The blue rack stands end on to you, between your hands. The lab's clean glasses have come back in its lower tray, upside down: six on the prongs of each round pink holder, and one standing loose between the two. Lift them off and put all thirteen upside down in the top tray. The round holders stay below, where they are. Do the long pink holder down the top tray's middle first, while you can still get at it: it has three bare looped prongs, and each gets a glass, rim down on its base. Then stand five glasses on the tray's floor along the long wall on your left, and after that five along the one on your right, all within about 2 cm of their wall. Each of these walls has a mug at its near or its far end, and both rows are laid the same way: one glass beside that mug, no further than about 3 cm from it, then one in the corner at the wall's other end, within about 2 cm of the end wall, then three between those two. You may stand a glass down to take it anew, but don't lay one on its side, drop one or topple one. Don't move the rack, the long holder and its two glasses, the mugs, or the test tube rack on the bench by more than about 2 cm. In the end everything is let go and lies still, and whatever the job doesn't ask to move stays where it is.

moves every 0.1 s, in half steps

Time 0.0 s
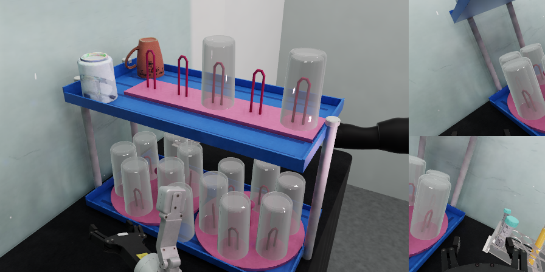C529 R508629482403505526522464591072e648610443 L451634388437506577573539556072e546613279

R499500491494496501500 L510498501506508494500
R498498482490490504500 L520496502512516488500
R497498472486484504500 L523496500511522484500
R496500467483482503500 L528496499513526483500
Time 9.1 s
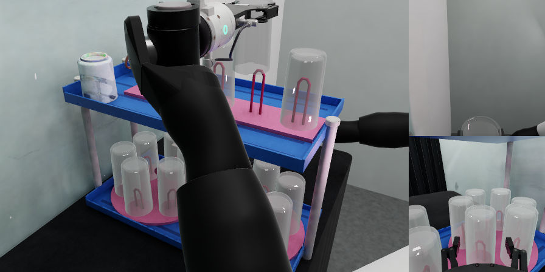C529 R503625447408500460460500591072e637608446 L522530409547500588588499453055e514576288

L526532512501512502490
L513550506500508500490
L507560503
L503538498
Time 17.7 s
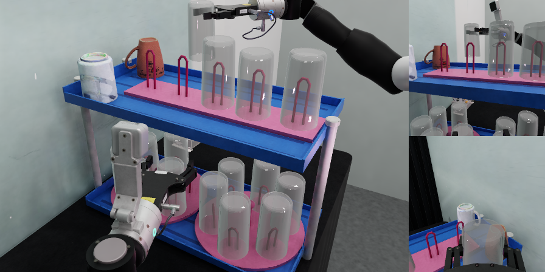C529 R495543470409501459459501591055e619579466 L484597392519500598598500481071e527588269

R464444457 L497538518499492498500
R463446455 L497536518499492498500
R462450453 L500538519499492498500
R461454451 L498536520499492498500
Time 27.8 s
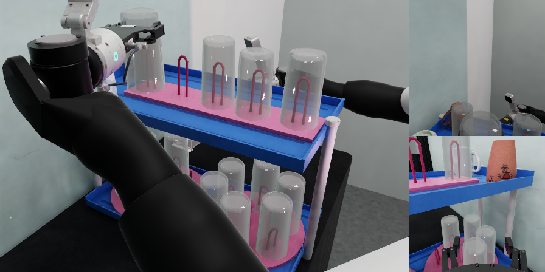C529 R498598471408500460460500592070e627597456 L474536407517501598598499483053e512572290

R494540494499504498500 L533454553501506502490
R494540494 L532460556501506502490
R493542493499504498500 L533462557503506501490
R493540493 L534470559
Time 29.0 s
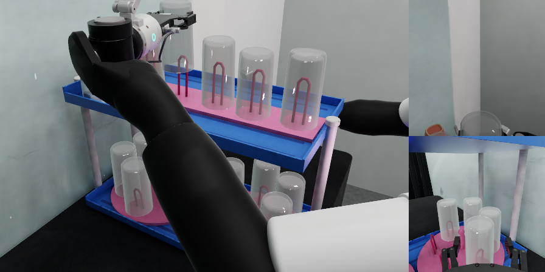C529 R494618465406499465465500594070e624603450 L486539434527500596596500473053e511572310

R498522497 L494536499
R494522499 L496536498
R495524496500504500500 L499546498
R496516498 L499530498
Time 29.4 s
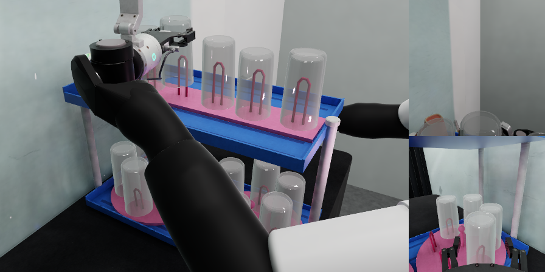C529 R494622464406499466466500594070e623604449 L486546434527501596596500473053e511575309

R497516499 L499522498
R498514501 L497518499
R498512501 L497520499
R497510499 L496516498
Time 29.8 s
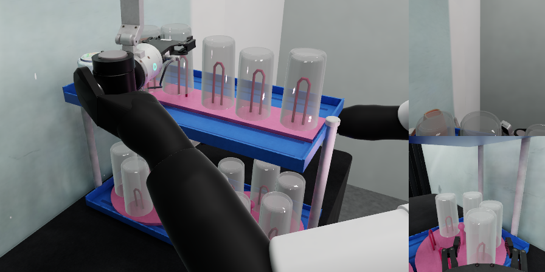C529 R493624464406499466466500594070e623605448 L486550434527500596596500473053e512577308

R497508499 L498516497
R497508499 L498516497
R499508498 L497514499
R499508498 L497510499
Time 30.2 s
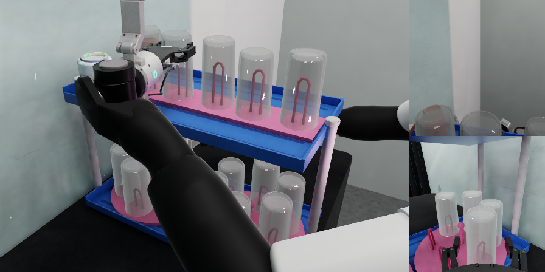C529 R493625464406499466466500594070e622605448 L486553434527500596596500473053e512578308

R499506498 L497506499
R499504498 L497504499
L497504499
L497504499
L497504499
L497504499
L497504499
L497504499
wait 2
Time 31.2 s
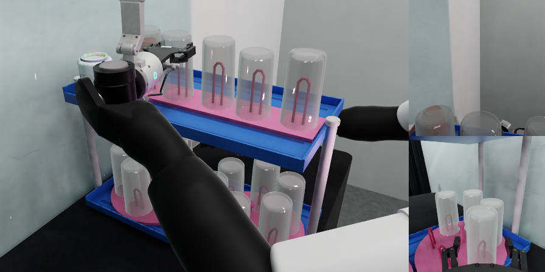C529 R493625464406499466466500594070e622605448 L486553434527500596596500473053e512579308

L497502499499500498520
L497502499499500498520
L500498500500500500514
L504494500
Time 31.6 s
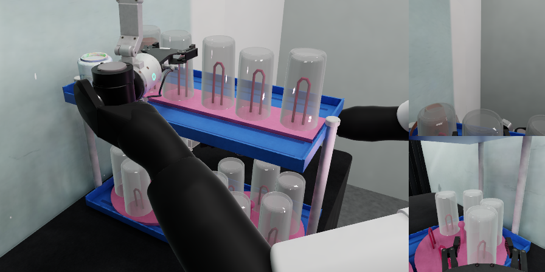C529 R493625464406499466466500594070e622605448 L485554434527500596596499473071e512579307

L499494484
L491496466
L480504449
L478508441
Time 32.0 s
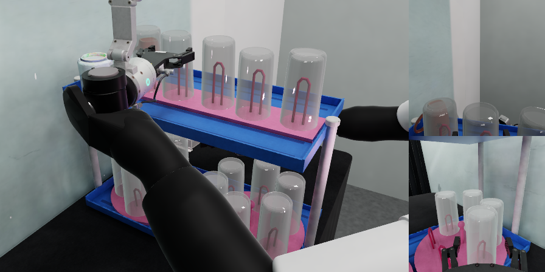C529 R493625464406499466466500594070e622605448 L483554426527500596596500473071e513579302

L472516440500498500500
L469520442500496500500
L466526446
L466528448502496499500
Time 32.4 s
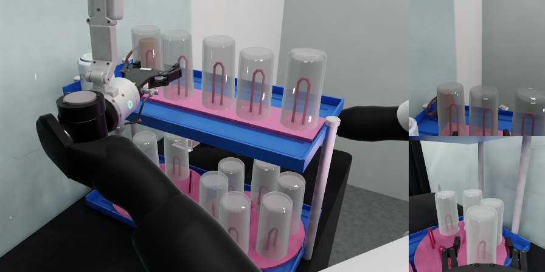C529 R493625464406499466466500594070e622605448 L477559415526500597597500474071e514580294

L463532452
L465536451500494500500
L463538455500492500500
L465540455500494500500
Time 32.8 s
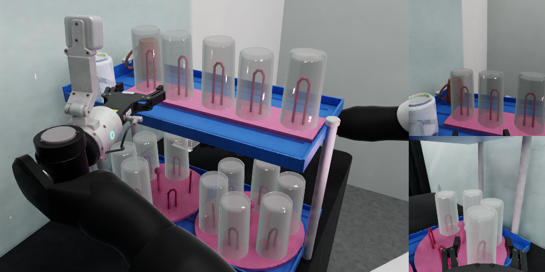C529 R493625464406499466466500594070e622605448 L470566406522500598598500478071e515582289

L466544460499494498500
L466548464499492498500
L472556473500490500500
L474560481500490500500
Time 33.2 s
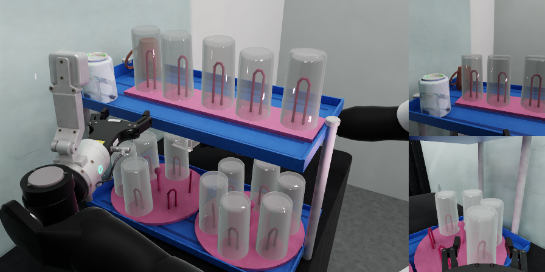C529 R493625464406499466466500594070e622605448 L464577399516500599599500484071e518584285

L480566491499488498500
L486568499501488497500
L495568508500488500500
L497568514500488500500
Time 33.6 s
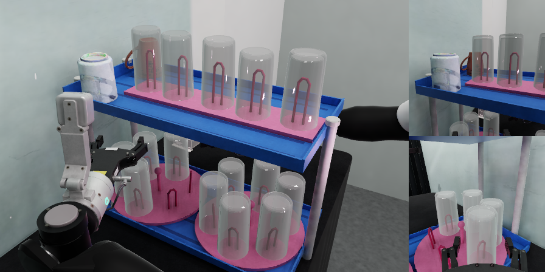C529 R493625464406499466466500594070e622605448 L460590399506500600600500494071e520589284

L502566518502490499500
L503568520501490497500
L504568521499488498500
L504568521499488498500
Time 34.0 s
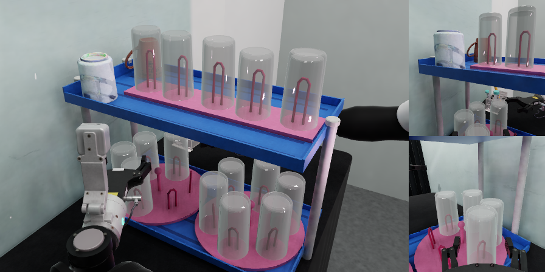C529 R493625464406499466466500594070e622605448 L460604403497500600600500503071e523594285

L507566524500490500500
L505564523500490500500
L504540514
L503534512501496497500
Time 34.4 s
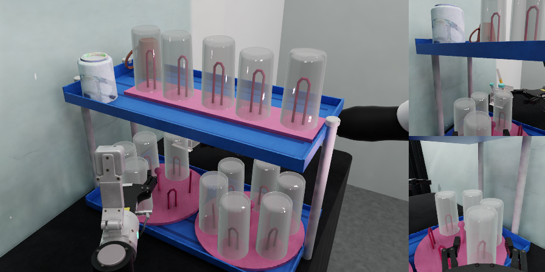C529 R493625464406499466466500594070e622605448 L460614407491500600600500509071e526599288

L499534514502492499500
L505538516499494498500
L505526511500496500500
L500518507
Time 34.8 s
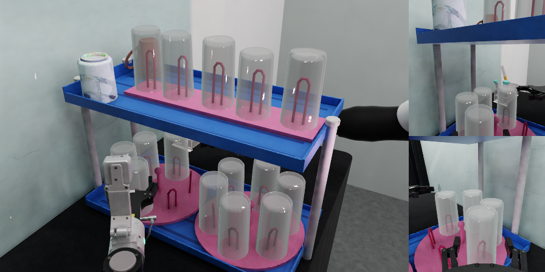C529 R493625464406499466466500594070e622605448 L460620409487500599599500513071e527601290

L502520508500496500500
L502518508
L504514507
L501512506502498499500
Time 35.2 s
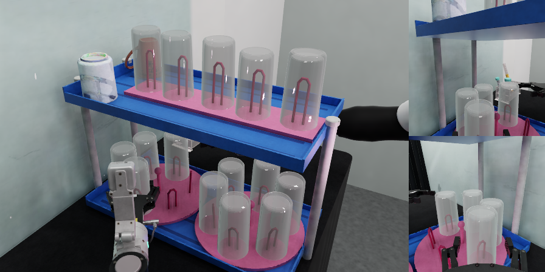C529 R493625464406499466466500594070e622605448 L460624410485500599599500515071e528602291

L501512506
L502514508499498498500
L500508504
L502502503
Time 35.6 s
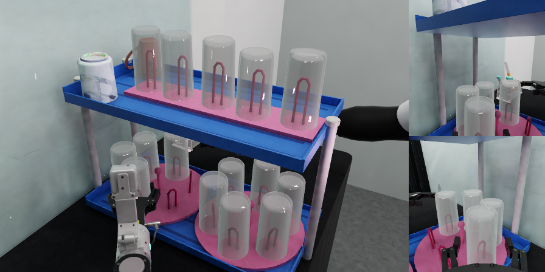C529 R493625464406499466466500594070e622605448 L460626411484500599599500516071e528603293

hold
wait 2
L499500517
L497500533
L493496542
